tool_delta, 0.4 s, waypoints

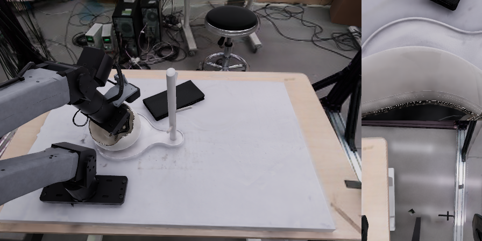R 624 245 479, 2 88 47, 100 1 -5, 98. L -163 501 395, 21 93 30, 81 1 -58, 38. Camera 563, 1 77 63, 100 -1 0

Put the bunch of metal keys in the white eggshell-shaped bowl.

R500500500 L503501503501504500497
